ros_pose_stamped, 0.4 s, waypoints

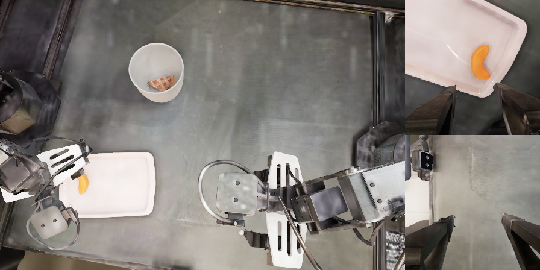R -161 -103 201, -17 36 -92, 99 4 -16, 52. L -141 262 87, -1 -2 -100, -58 82 -1, 42. Camera -162 -25 698, 24 4 -97, 15 -99 0
right_pose: {position: {x: -0.1607, y: -0.1035, z: 0.2015}, orientation: {x: -0.688, y: -0.697, z: -0.072, w: 0.190}}
right_gripper: {position: 0.0520}
left_pose: {position: {x: -0.1410, y: 0.2621, z: 0.0875}, orientation: {x: 0.303, y: -0.953, z: 0.007, w: 0.009}}
left_gripper: {position: 0.0418}

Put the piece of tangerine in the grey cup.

right_pose: {position: {x: -0.1606, y: -0.1034, z: 0.2015}, orientation: {x: -0.687, y: -0.697, z: -0.072, w: 0.191}}
right_gripper: {position: 0.0531}
left_pose: {position: {x: -0.1480, y: 0.2669, z: 0.0820}, orientation: {x: 0.290, y: -0.957, z: 0.004, w: 0.004}}
left_gripper: {position: 0.0407}
